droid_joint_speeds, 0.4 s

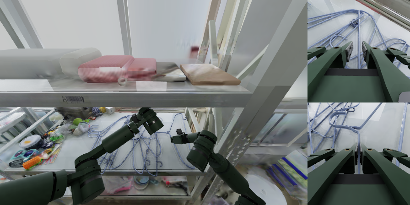R joints 129 -102 41 101 2 -103 -139, 546 -127 42, 58 20 -79, 24 -97 -7, 4. L joints -132 -124 138 -59 23 106 -83, 649 137 61, 50 29 -82, 56 -83 4, 25. Torso joints 246. Base. Camera 107 0 622, 83 0 -55, 0 -100 0

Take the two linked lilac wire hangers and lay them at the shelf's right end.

[-0.06, 0.04, -0.02, -0.01, -0.02, 0.08, 0.00, 1.00, -0.16, 0.00, 0.14, 0.27, -0.21, -0.03, -0.14, 0.69, 0.000, 0.000, 0.000, -0.003]
